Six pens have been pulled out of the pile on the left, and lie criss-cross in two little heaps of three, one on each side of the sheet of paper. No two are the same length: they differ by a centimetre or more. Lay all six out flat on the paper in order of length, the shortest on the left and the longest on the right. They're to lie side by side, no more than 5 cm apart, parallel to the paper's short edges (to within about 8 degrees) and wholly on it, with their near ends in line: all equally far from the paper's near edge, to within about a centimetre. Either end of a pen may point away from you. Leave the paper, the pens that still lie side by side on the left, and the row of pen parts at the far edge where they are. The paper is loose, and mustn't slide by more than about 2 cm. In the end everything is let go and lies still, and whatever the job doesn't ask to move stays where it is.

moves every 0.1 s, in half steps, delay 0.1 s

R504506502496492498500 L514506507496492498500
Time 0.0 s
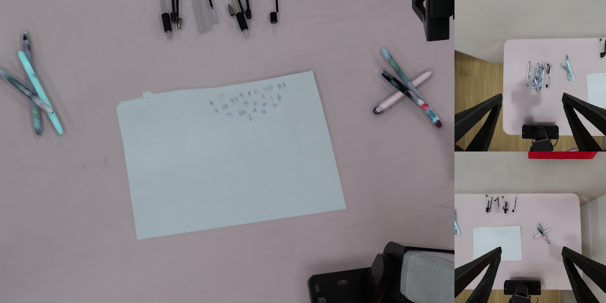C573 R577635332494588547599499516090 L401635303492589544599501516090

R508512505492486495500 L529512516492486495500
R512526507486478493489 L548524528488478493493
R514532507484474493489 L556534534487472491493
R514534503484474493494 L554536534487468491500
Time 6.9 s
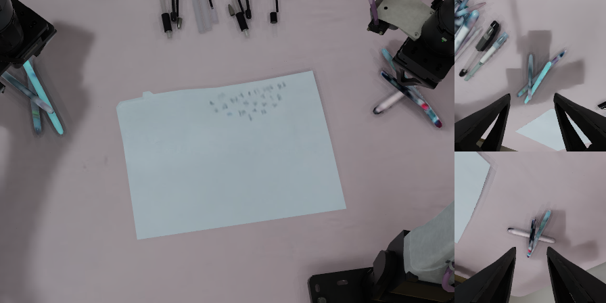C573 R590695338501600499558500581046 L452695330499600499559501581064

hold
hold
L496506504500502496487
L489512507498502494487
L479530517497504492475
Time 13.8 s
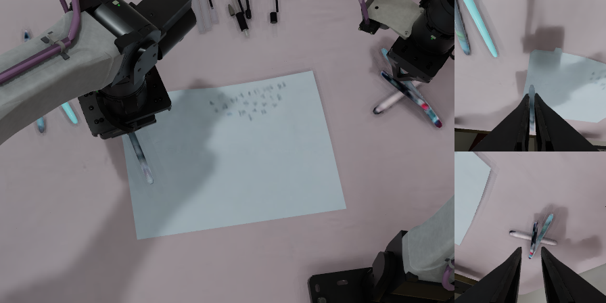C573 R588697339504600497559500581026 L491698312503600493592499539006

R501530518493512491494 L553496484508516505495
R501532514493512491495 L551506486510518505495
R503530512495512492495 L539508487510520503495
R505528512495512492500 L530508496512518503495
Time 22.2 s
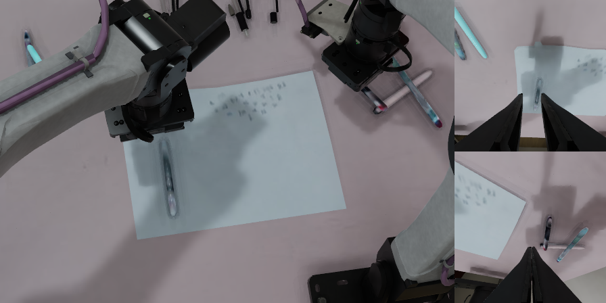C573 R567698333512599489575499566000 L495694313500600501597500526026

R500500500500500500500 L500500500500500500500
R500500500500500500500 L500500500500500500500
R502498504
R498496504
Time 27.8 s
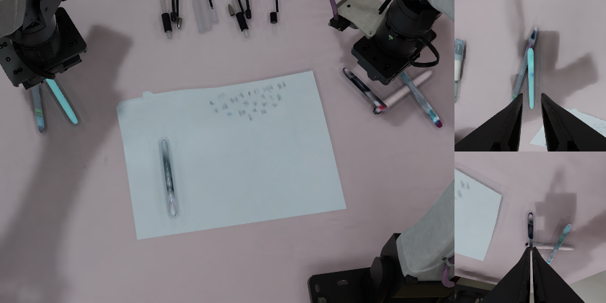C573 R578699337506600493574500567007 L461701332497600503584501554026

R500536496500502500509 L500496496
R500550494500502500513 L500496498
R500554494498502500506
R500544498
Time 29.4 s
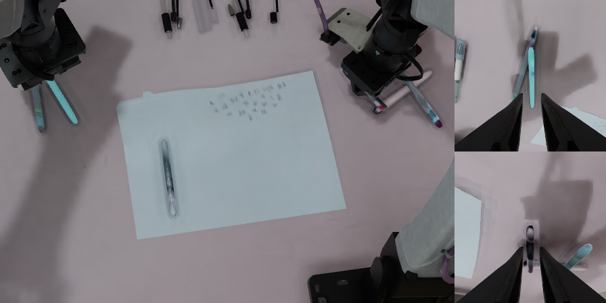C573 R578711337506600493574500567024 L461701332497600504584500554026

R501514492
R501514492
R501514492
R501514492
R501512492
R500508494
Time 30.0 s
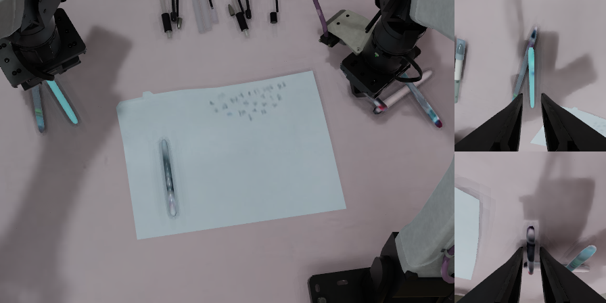C573 R578712337506600493574500567024 L461701332497600504584500554026

R500504498
R500504498
R500504498
R500504498
R500504498
R500504498
R500504498
R500504498
R502504498
R500504498
R500504498500502500476
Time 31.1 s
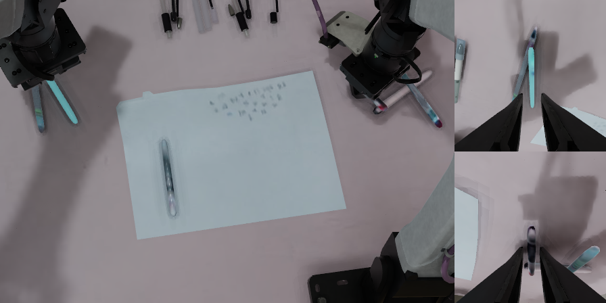C573 R578712337506600492574500567024 L461701332497600504584500554026

R500504498500502500476
R500504494498502500491
R500504494498500500494
R500504494498500500494
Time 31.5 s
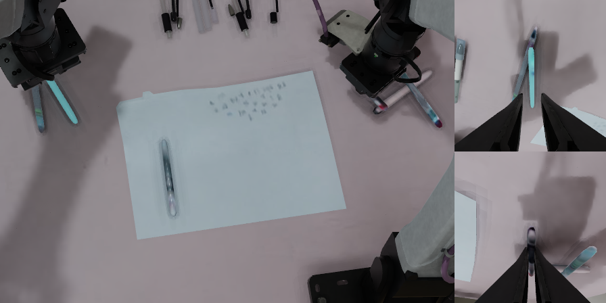C573 R578712337507600493575499567008 L461701332497600504584500554026

R500504494498500500493
R500482494
R500462494
R500434494
R500406496
R486392499506506500494
R470394494508510501494
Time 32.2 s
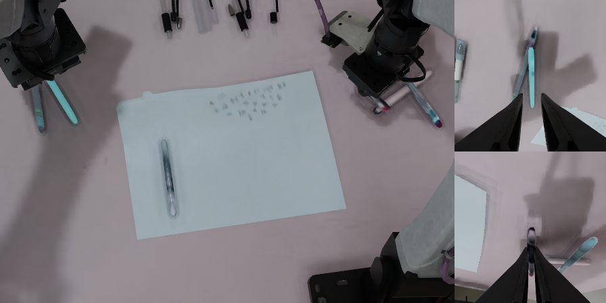C573 R578708336507599490575501566008 L461701332497600504584500554026

R446422474506514500494
R431448461502516502494
R425462458502518502494
R425470454502522502494
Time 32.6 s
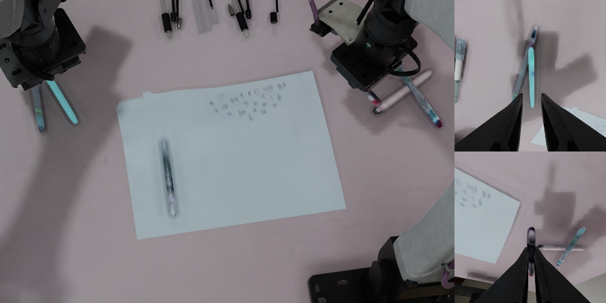C573 R567699332506600493577500564008 L461701332497600504584500554026

R425472456504524502494
R423472460506524502494
R446472472506520502494
R446474474508522503494
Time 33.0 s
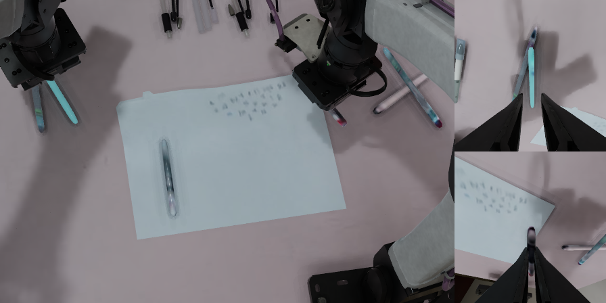C573 R556699325506599492581500559008 L461701332497600504584500554026

R440474472508522501494
R426474467508522501494
R441474478508518503494
R445474480508522503494
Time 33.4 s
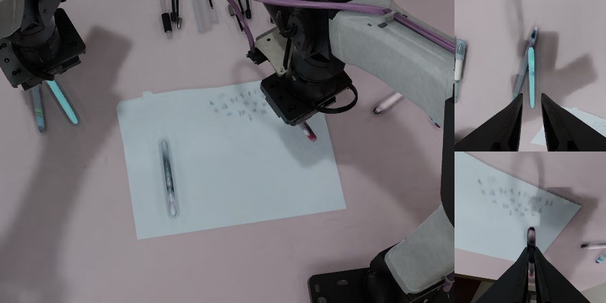C573 R545699320506599492584499554008 L461701332497600504584500554026

R441474478510524503494
R426474471510522503494
R439474480510518505494
R439474484510520505494 L500502500
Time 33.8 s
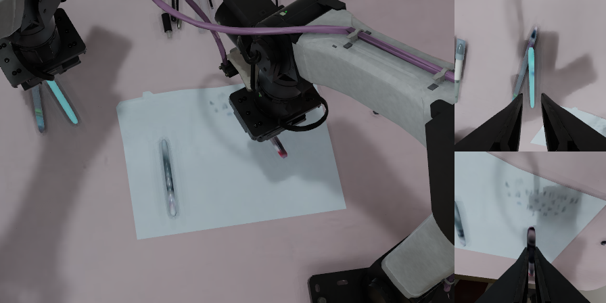C573 R536699313507599492587498549007 L461701332497600504584500554027

R433474485510522505494
R417474482512522505494 L500504500
R432476491510518505494 L500504500
R437482489508520505494 L502508500
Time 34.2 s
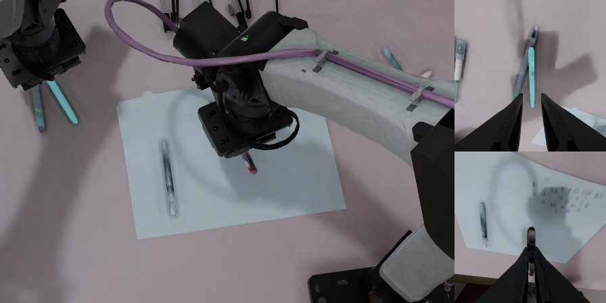C573 R525698308505600494590498543007 L461701332497600504584501554027

R431484485508522503494 L502510500
R417484480508522503494 L502512500
R431484487508516505494 L502510500
R437492487508520505494 L504512500500498500496
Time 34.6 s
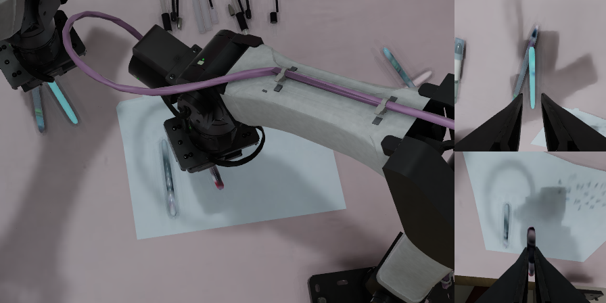C573 R513698302505600495593498537007 L461702332497600504584500554027

R433498485508522505494 L504514500
R427502487508522505494 L504518498
R431510489510520505494 L502520498
R446514498510522507494 L502520500
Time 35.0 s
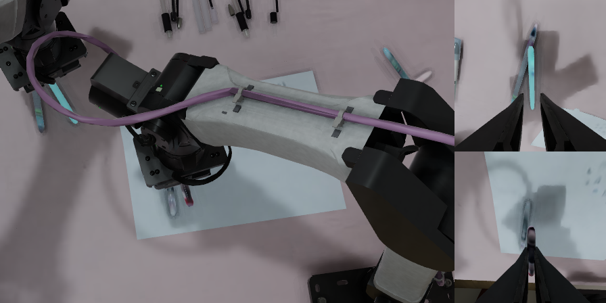C573 R505701297505600495595497530007 L462702332497600504585500553024

R456516505510522507494 L502520500
R463510509510518507494 L502520500
R471508510508514505494 L500522500
R477506512508510505494 L500522498
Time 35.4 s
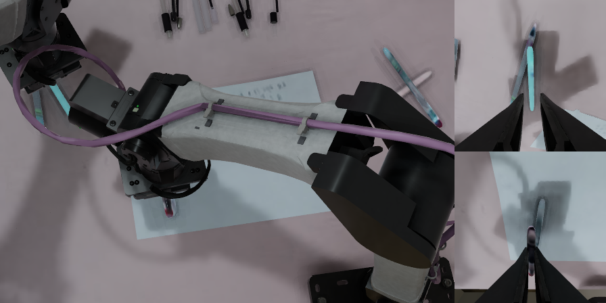C573 R501706296504600496597497522007 L462703332498600505585499553024

R481506513508508505494 L500524498
R483506513508508505494 L500524498
R487508511508506503494 L500524498
R493504510506504500494 L500524498
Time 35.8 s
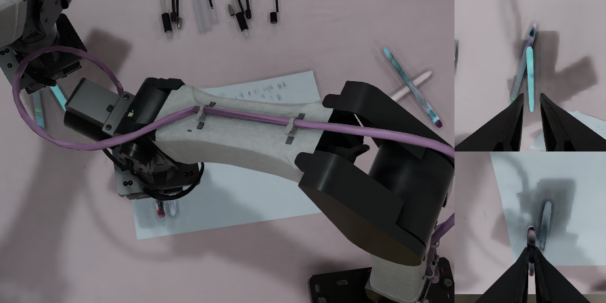C573 R500708296502600497598498518007 L462703332498600506585499553024

R495506510506502500494 L498526496
R495506512506502500494 L498528496
R495502512506502500494 L498526494496498504500
R495500512506502500494 L498524496496498504500
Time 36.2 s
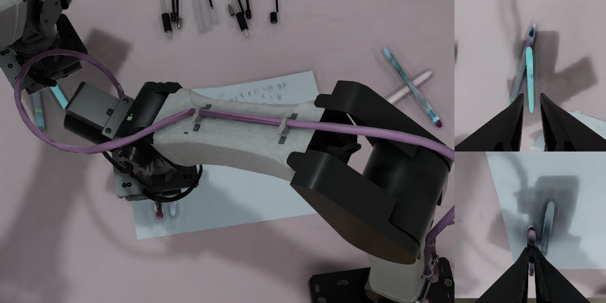C573 R499710296502600497599498517007 L462704332498600506585499553024

R495494512506500500494 L498524496496498504500
R497492510506500500494 L498524496496498504500
R497492510506500500494 L496524496496496504500
R497492510506500500494 L496524496494496504500
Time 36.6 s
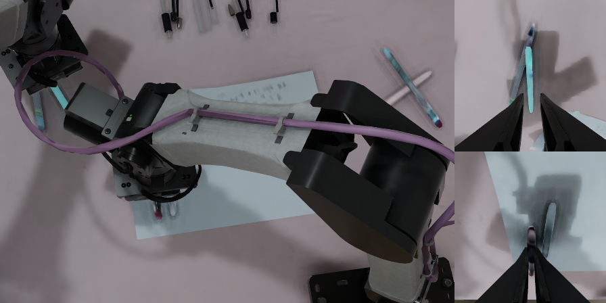C573 R499711296502600497599499517007 L462704332498600506585498553024

R497492510506500500494 L496524496494496504500
R497490510506500500494 L496524496494498504500
R497490510506500500494 L496524496494498504500
R497490510506500500494 L496524496494498504500
R497490510506500500494 L496524496494498504500
R497490510506500500494 L496524496494498504500
R495490510506500500494 L498520496
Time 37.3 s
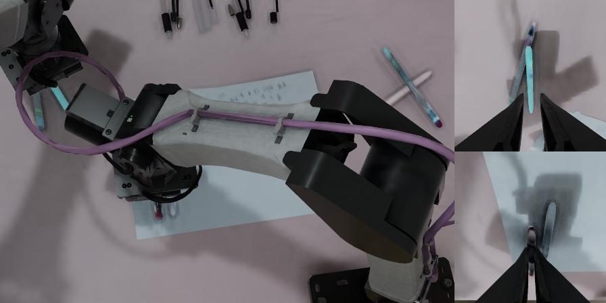C573 R499711296502600497599499517007 L462705332498600505585499553024

R495490510506500500494 L498512500
R495490510
R497490510 L500498504
R497490510 L500498504
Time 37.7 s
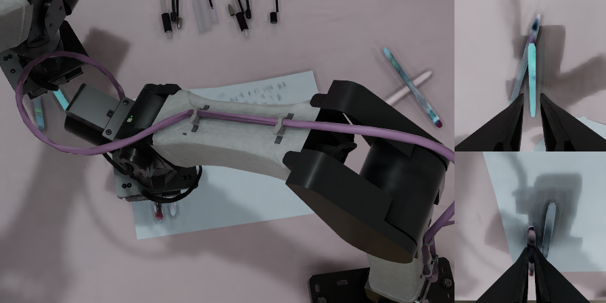C573 R499711296502600497599498517007 L462707331497600503584501554024

R495490510 L500498504
R495490508 L500498504
R495490508 L500498504
R495490508 L500498504
R495490508 L500498504
R495490508 L500498504
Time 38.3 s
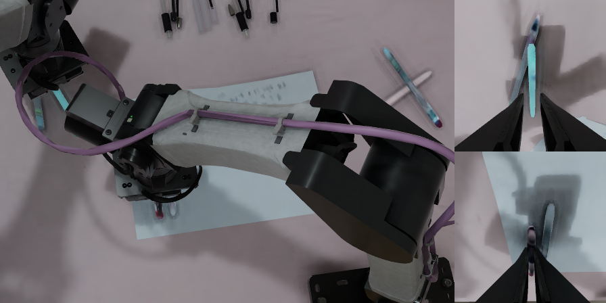C573 R499711296502600498599498517007 L462707331497600503584501554024

R495490508
R494490506
R494490506
R496492504
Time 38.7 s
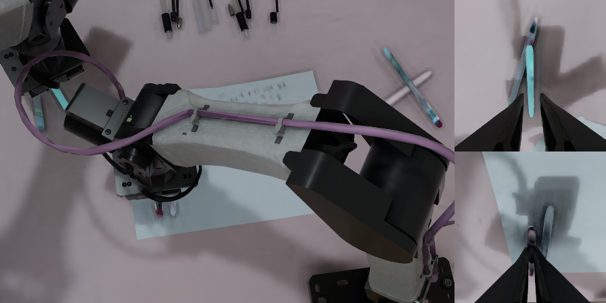C573 R499711297502600499599498517007 L462707332497600504584500554024

R498494502
R498494500
R498494500
R498494500
R498494500
R498494500
R498494500
R498494500
R500494500
R500496500
R500496500
R500496500
R500496500
R490496497 L500508500
R484498493 L500514500502498498500
R480500493 L500518500
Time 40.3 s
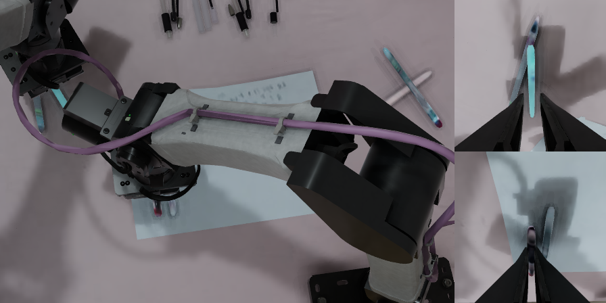C573 R498710297502600499599498517007 L462707332496600503584501554024

R488506493 L500522500
R500514496 L498526496
R506518498 L498528494
R506522498 L498526494
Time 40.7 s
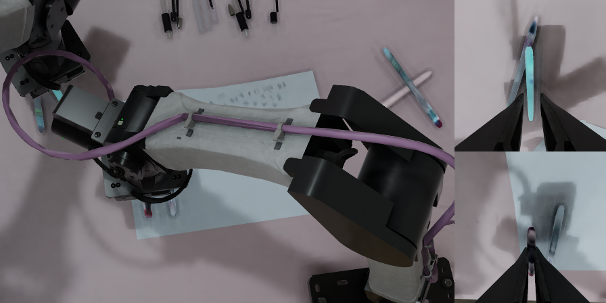C573 R495709296500600500599500517007 L462709332497600504584500555024

R506524498 L500524496
R506524498 L500518496
R506524498 L498516494
R506524498 L498512494
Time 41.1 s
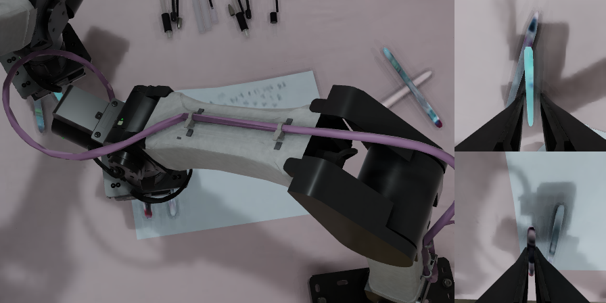C573 R495709296500600500599500517007 L462711332497600505584500555024

R506524498 L499512492
R506520498 L499512492
R506512498 L499512492
R504506498 L497510492
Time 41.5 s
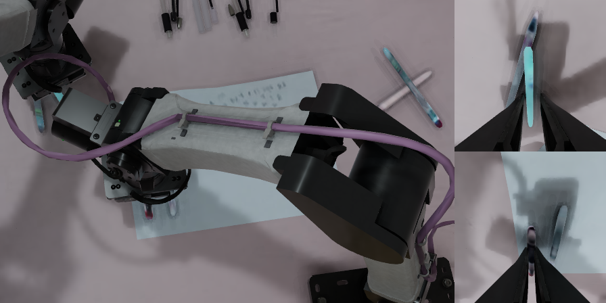C573 R496711296501600500599499517007 L462711332497600505584500555024

R504504498 L496510494
R504502498 L497510492
R504502498 L499510492
R504502498 L499510492
R504502498 L499510492
R504502498 L497510492
R504502498 L496510494
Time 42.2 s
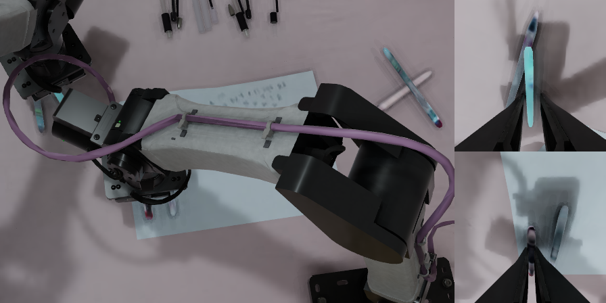C573 R496711296501600500599499517007 L462711332497600505584500555024

R504502498 L498508494
R504502498 L498508494
R504502498 L498508494
L498508494
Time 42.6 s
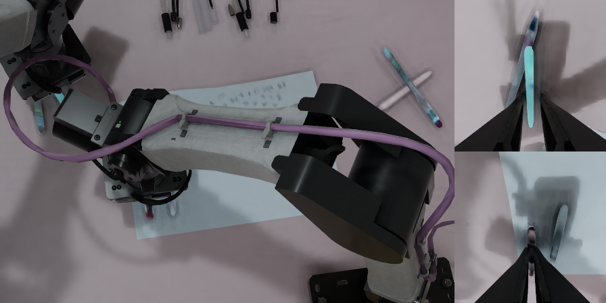C573 R496711296502600500599498517007 L462711332497600505584500555024

L498508494
L498508494
L498508494
R500500500500500500521 L498508494498500500477
R500500500500500500521 L498508494498500500477
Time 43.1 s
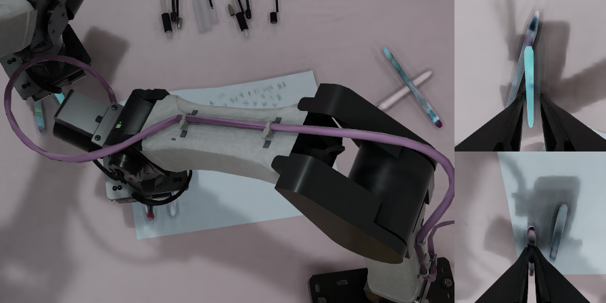C573 R496712296502600499599498517011 L462711332497600505584500555008

R500500500500500500516 L500508494498500500492
L500508494498500500494
L500508494498500500494
L498508494498500500494
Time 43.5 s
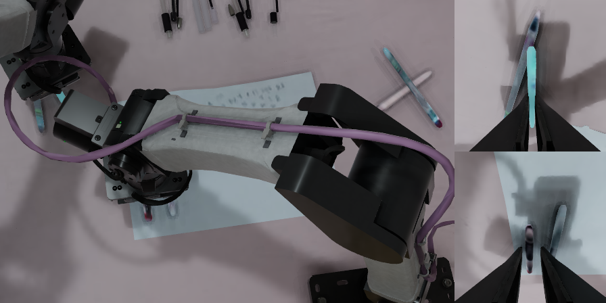C573 R496712296502600499599498517027 L462711332497600505584500555007

R500480500 L498486494
R500460500 L498466494
R500436500 L498438494
R496410504 L498408496
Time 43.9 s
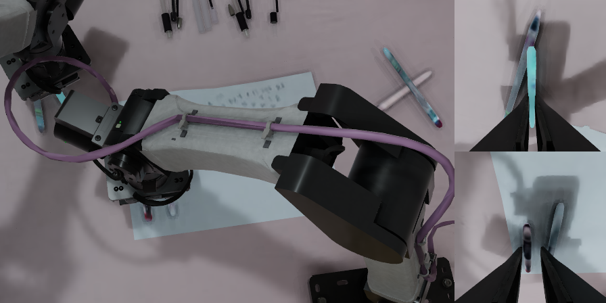C573 R497711295504600499599497517027 L462711332496600504584501555007

R505402510504496506500 L510396499500502498494
R521404518504494506500 L522392500504506496494
R552428524504490504500 L533414488504508496494
R574452535504488502500 L544438475502510496494
